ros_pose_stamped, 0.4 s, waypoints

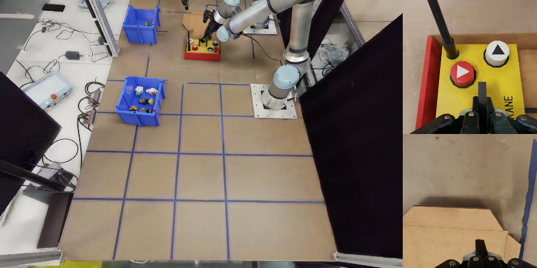R 553 -419 79, -25 11 -96, -2 -99 -11, 0. L 429 -51 93, 50 -2 -86, -4 -100 -1, 10. Camera 465 1133 1020, -3 -46 -89, -100 -1 3
right_pose: {position: {x: 0.5531, y: -0.4193, z: 0.0793}, orientation: {x: -0.991, y: 0.005, z: 0.124, w: 0.056}}
right_gripper: {position: 0.0000}
left_pose: {position: {x: 0.4290, y: -0.0509, z: 0.0927}, orientation: {x: 0.965, y: -0.021, z: 0.260, w: 0.002}}
left_gripper: {position: 0.0104}

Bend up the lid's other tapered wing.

right_pose: {position: {x: 0.6066, y: -0.3826, z: 0.0692}, orientation: {x: -0.994, y: 0.019, z: 0.105, w: 0.003}}
left_pose: {position: {x: 0.4290, y: -0.0510, z: 0.0927}, orientation: {x: 0.966, y: -0.021, z: 0.259, w: 0.003}}
left_gripper: {position: 0.0005}
